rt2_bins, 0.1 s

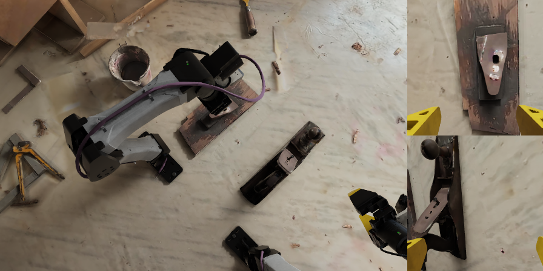R 300 -296 169, 25 50 -83, -5 -85 -53, 94. L 248 207 183, 32 3 -95, -10 -99 -7, 64. Camera 36 35 820, 16 16 -97, 71 -71 0

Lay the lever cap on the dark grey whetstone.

0 128 128 128 128 128 128 0 128 128 128 128 128 128 83
